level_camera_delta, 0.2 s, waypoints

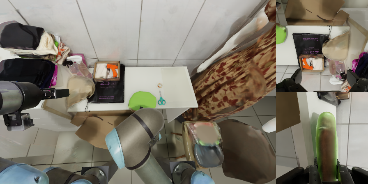R 52 820 254, 20 31 93, 7 -95 30, 31. L -303 407 192, -1 87 50, -100 2 -5, 88. Camera 850, 3 90 44, 100 -3 0

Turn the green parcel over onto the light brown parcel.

R500492498498500500469
